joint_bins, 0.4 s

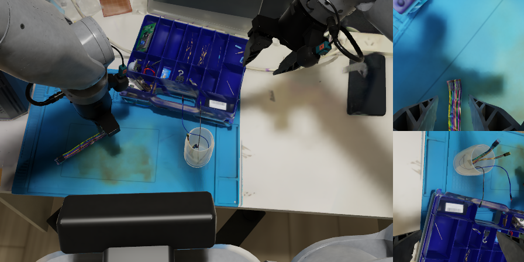R joints 24 -30 -24 -94 15 -59 67, 396 -193 222, -9 39 -92, 3 92 39, 62. L joints 145 85 -109 -103 -125 29 -8, 367 111 48, 0 0 -100, -82 -57 0, 26. Camera 0 -16 846, 40 -8 -91, -5 -100 7

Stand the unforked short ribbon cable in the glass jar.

128 128 128 128 128 128 128 191 143 130 130 134 129 121 134 83
